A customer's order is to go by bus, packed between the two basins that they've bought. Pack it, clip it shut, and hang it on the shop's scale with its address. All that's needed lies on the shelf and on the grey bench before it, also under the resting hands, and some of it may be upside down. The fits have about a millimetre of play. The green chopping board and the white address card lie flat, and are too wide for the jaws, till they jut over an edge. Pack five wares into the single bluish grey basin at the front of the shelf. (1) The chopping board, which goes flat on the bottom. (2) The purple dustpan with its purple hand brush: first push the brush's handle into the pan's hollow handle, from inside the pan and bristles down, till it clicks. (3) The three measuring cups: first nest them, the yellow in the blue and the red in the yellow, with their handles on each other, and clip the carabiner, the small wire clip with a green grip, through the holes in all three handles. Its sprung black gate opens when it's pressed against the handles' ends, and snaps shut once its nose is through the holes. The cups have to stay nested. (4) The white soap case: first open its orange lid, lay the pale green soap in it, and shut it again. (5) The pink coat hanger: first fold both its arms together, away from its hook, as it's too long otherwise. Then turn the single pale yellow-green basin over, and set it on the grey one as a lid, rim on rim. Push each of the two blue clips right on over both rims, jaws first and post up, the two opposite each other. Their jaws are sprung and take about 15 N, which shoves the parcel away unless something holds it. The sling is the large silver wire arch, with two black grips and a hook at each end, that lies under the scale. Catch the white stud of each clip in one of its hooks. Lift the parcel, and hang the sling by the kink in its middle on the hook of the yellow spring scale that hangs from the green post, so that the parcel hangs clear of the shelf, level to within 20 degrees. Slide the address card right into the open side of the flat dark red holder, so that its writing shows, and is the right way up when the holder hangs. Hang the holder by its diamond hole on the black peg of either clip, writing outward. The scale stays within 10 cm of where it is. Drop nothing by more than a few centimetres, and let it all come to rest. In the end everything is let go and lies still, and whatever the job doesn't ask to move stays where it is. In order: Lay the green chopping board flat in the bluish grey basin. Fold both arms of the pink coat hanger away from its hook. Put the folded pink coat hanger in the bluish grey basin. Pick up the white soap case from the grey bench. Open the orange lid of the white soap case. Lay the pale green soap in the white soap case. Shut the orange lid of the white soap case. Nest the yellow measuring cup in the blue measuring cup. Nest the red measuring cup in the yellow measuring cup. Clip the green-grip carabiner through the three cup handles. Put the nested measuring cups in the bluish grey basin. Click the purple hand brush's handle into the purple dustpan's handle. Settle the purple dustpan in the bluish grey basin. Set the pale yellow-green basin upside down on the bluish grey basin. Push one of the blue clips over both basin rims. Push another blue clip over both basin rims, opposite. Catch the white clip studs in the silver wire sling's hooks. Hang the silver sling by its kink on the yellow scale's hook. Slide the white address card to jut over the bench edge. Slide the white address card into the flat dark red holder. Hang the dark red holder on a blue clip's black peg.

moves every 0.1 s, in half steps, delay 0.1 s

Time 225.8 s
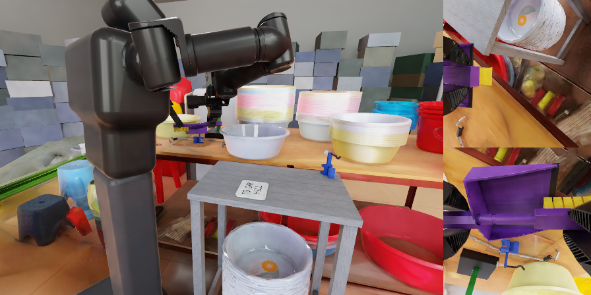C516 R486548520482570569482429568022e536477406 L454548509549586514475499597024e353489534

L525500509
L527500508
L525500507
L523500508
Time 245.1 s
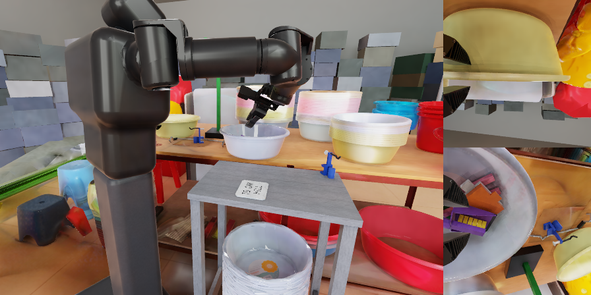C516 R533546519469564570524434571033e539487395 L402559604533501594500400501027e336493524

L509498528500500500492
L505498518501498498474
L502496505501498498478
L500498500500500500487
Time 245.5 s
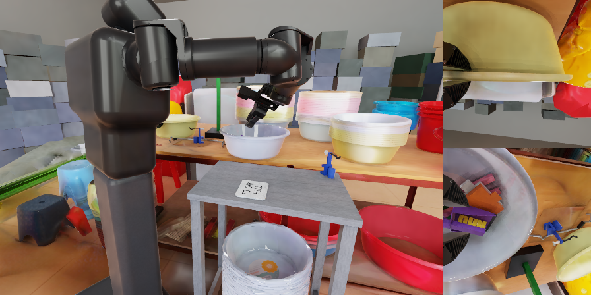C516 R533546519469564570524434571033e539487395 L403559607533500594500400500011e336496523

L500500500500500500490
L500500500500500500490
L500500500500500500490
L502488501495500502490
L503478503489500504490
L506468507489502504490
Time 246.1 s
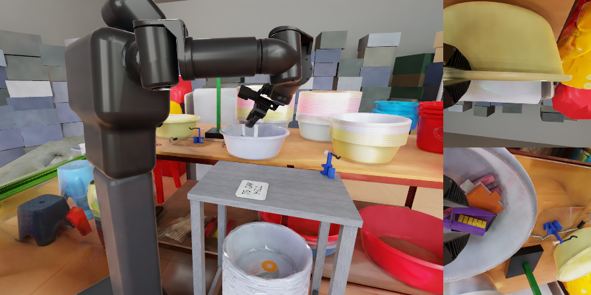C516 R533546519469564570524434571033e539487395 L403557608533504594501400504011e337491524

L507468505490502502490
L505468502490500502490
L505468502490500502490
L507470503492502503490
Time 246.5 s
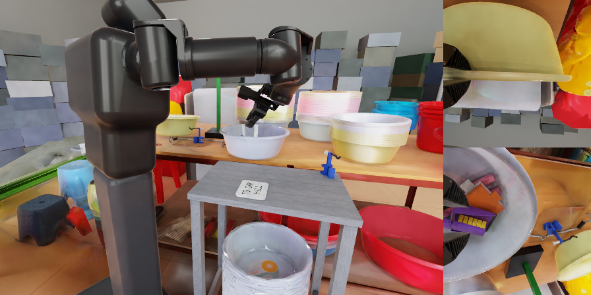C516 R533546519469564570524434571033e539487395 L403551609532513594503401512011e338479525

L507470505491502505490
L505470504489502504490
L505468504489500504490
L505468502489500504490
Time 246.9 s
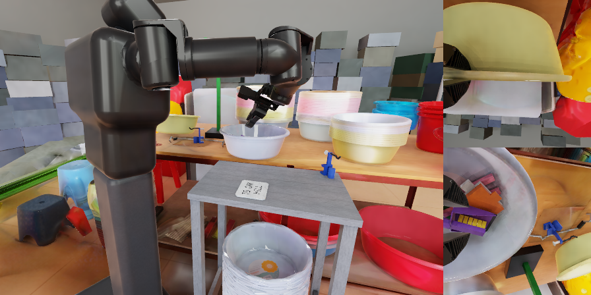C516 R533546519469564570524434571033e539487395 L403546610532521592507402520011e340469524

L507468503488500501490
L507468505490502502490
L505474502492502503490
L504474502492500503490
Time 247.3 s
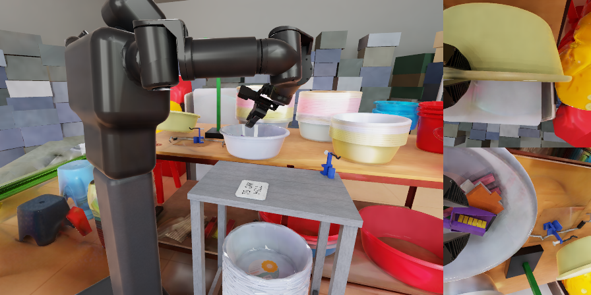C516 R533546519469564570524434571033e539487395 L404541611532529590510404527011e341460521

L505472504490500502490
L505468504489500504490
L505466504489500504490
L505466504489502504490
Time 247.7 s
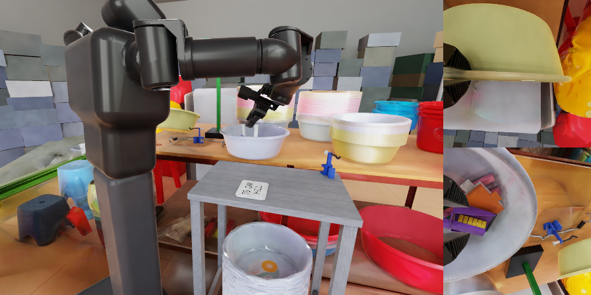C516 R533546519469564570524434571033e539487395 L404536611530538588513407536011e342453518

L507466505490502502490
L504466506488500503490
L504464506488500503490
L504464506488500503490
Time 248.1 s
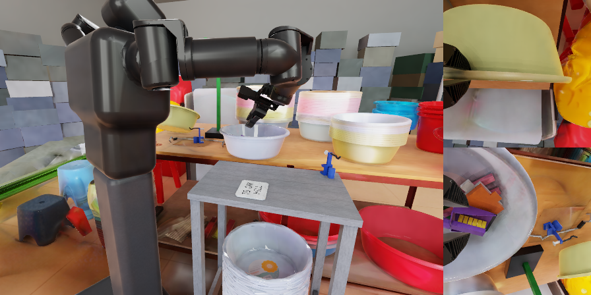C516 R533546519469564570524434571033e539487395 L404531612529548583516412545011e344446514

L504464506488500503490
L506462507489500506490
L504474506494500504490
L504474506492500503490
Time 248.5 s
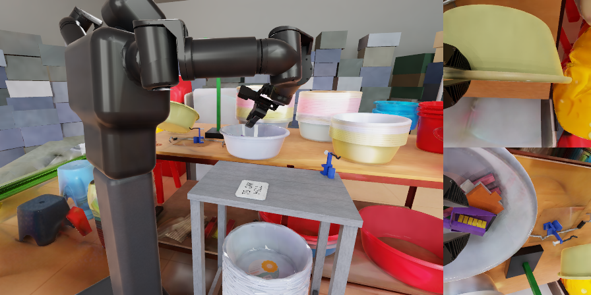C516 R533546519469564570524434571033e539487395 L405525613527555579518417552011e346441511

L503474503485500504490
L505466504485500504490
L505466504485500504490
L504474506492502503490
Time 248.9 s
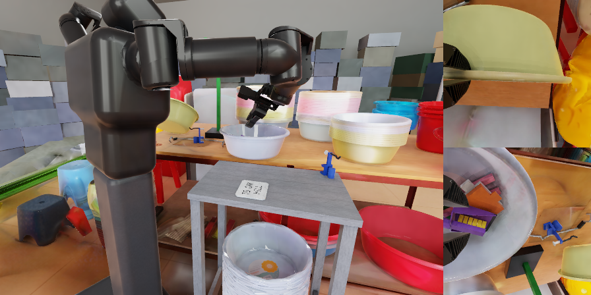C516 R533546519469564570524434571033e539487395 L405521613525566571521425563011e348438509

L502474505489502506490
L502474501479500508490
L503468503479500508490
L505478504488500503490
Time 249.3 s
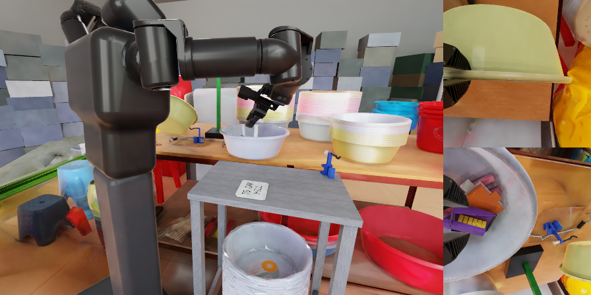C516 R533546519469564570524434571033e539487395 L405516613522576561525435572011e350436508

L502488505
L502496501
hold
hold
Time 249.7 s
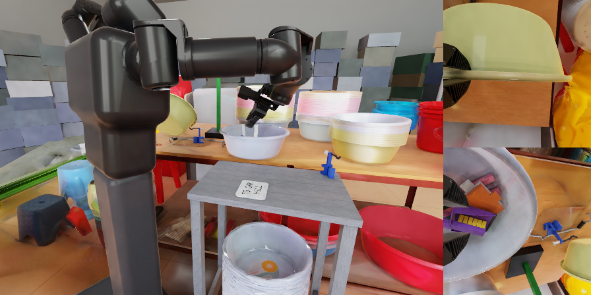C516 R533546519469564570524434571033e539487395 L405515613522577560525436573011e352435508

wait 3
L504494491500494500490
L504488480500488500490
L509486475499488502490
L507486475497488501490
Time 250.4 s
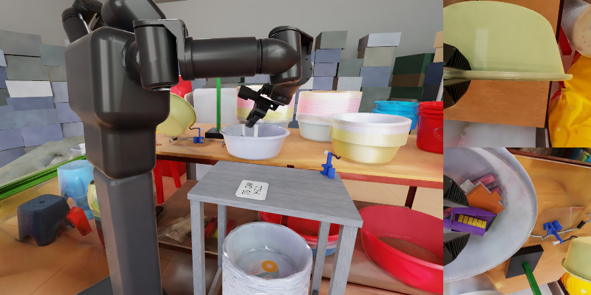C516 R533546519469564570524434571033e539487395 L405513610517578561519437575011e353433507

L509484475498488499490
L506488481500490500490
L506486481500490500490
L503486477500488500490
